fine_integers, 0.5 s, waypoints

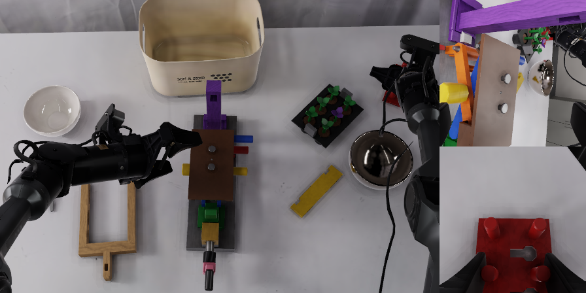R 618 -429 23, 58 -29 -76, -45 -89 0, 48. L 395 55 162, 34 -78 -52, 7 -53 85, 99. Camera -3 -4 968, 45 -1 -89, -3 -100 0
61813,-42925,2349,27351,-6450,9998,4845,39487,5453,16160,21146,2829,3315,9933

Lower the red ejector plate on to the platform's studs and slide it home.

58386,-39940,7900,27594,-6416,9232,484,38721,7127,16570,20607,5717,1713,9964
